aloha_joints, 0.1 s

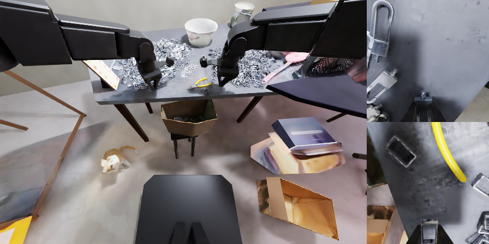R joints -88 28 107 -74 -81 35 68, 613 -139 38, 0 2 -100, 99 -13 0, 13. L joints 89 -30 -111 79 91 -11 -69, 608 156 23, -4 -1 -100, -86 -51 4, 12. Torso joints 131. Base. Camera 218 23 391, 50 1 -87, 0 -100 -1
[1.545, -0.530, -1.932, 1.371, 1.588, -0.195, -1.212, 0.12, -1.540, 0.492, 1.864, -1.289, -1.414, 0.618, 1.183, 0.13, 0.131, 0.000, 0.000, 0.000]

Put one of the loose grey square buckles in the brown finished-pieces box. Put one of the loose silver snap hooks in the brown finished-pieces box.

[1.545, -0.530, -1.898, 1.414, 1.629, -0.125, -1.182, 0.06, -1.534, 0.493, 1.839, -1.309, -1.424, 0.606, 1.144, 0.07, 0.131, 0.000, 0.000, 0.000]
